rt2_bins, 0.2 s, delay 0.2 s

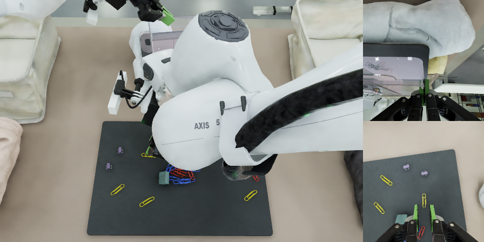R 385 50 51, 4 34 -94, 99 -13 -1, 21. L 670 28 136, 5 -63 -77, 99 12 -4, 3. Camera 1 0 701, 57 -1 -82, 0 -100 1

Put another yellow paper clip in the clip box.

0 129 130 122 128 128 128 194 128 128 128 128 128 128 255
